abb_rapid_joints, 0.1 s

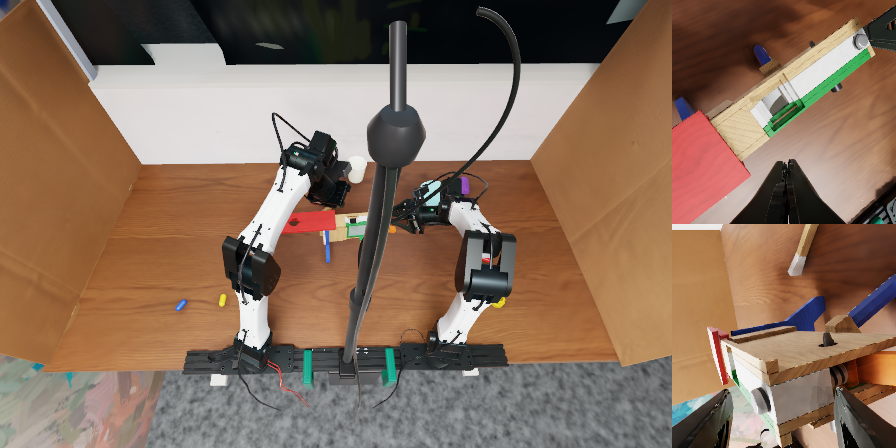R joints -6 102 69 -38 -63 22, 378 -149 168, 26 87 -42, -12 -40 -91, 47. L joints -26 110 119 -79 21 -5, 359 9 264, 15 -46 -87, -45 -82 35, 0. Camera -184 42 995, 55 -2 -84, -2 -100 1
T_ROB_R: MoveAbsJ [-6.3,101.7,68.8,-37.7,-63.4,22.2], vmax, fine, tool0;
T_ROB_R: g_MoveTo 46.8;
T_ROB_L: MoveAbsJ [-26.5,110.1,119.5,-78.5,21.3,-5.0], vmax, fine, tool0;
T_ROB_L: g_MoveTo 0.0;

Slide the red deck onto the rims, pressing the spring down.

T_ROB_L: MoveAbsJ [-24.0,103.9,113.5,-77.0,19.6,-24.3], vmax, fine, tool0;
T_ROB_L: g_MoveTo 0.1;
